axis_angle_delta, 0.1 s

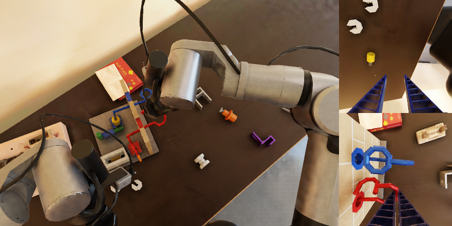R 444 -106 117, 23 13 -97, 13 -99 -10, 7. L 212 144 140, -31 2 -95, -85 -45 27, 36. Camera 191 -20 810, 32 -14 -94, -39 -92 0

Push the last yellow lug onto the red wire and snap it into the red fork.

right position: 0.0 0.0 0.0; gripper: 0.0
left position: 0.7 -0.6 -2.9; rotation: 0.78 -0.14 -0.61 8.2; gripper: 3.7
